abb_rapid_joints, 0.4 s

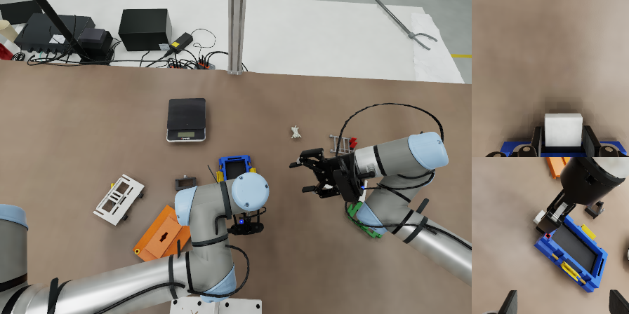R joints 46 -71 84 -13 134 -50, 447 -222 141, 1 71 -71, 65 53 54, 88. L joints -21 -147 -71 -96 -96 -265, 387 -60 15, 8 2 -100, -15 99 1, 44. Camera 255 -28 725, 40 -1 -92, 4 -100 3
T_ROB_R: MoveAbsJ [46.0,-71.5,83.9,-12.5,134.0,-50.3], vmax, fine, tool0;
T_ROB_R: g_MoveTo 87.6;
T_ROB_L: MoveAbsJ [-21.2,-147.3,-70.8,-96.0,-96.3,-264.6], vmax, fine, tool0;
T_ROB_L: g_MoveTo 44.1;

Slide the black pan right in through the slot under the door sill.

T_ROB_L: MoveAbsJ [-21.5,-147.5,-70.5,-96.1,-96.5,-264.4], vmax, fine, tool0;
T_ROB_L: g_MoveTo 44.3;
